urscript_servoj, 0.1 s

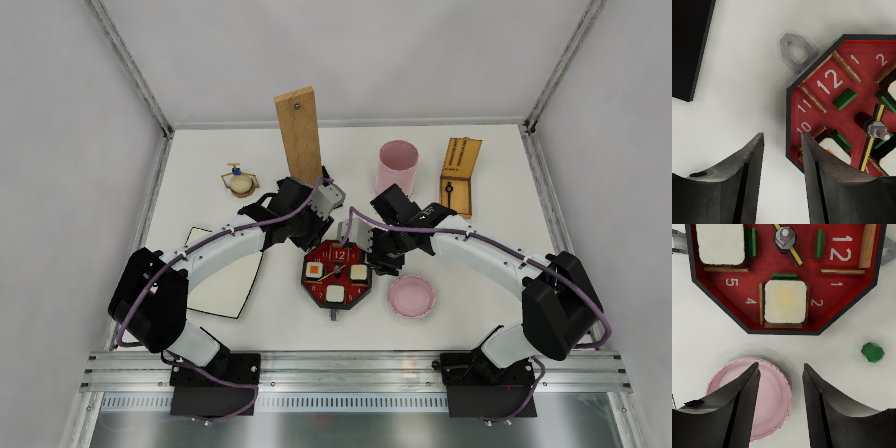R joints 40 86 61 -42 -22 -41, 215 -68 118, 5 52 -86, 100 -8 0, 31. L joints -35 88 58 -25 6 12, 293 84 111, 40 -42 -81, -75 -66 -2, 29. Camera -160 2 970, 49 3 -87, 0 -100 -3
servoj([0.7004, 1.4939, 1.0605, -0.7369, -0.3843, -0.7190]) # right
rq_move(162) # right
servoj([-0.6191, 1.5391, 1.0187, -0.4289, 0.1010, 0.2065]) # left
rq_move(170) # left

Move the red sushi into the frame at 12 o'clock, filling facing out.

rq_move(161) # right
servoj([-0.6276, 1.5596, 1.0316, -0.4540, 0.1061, 0.2125]) # left
rq_move(172) # left
